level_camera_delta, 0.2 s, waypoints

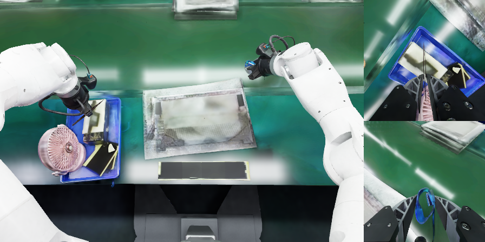R 224 775 517, -37 77 52, 76 -7 65, 35. L -376 705 312, -6 100 -6, 67 -1 -74, 6. Camera 832, -6 93 36, 100 6 0

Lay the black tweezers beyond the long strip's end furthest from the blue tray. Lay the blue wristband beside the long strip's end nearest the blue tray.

R501499501500500500493 L498495500500500501494
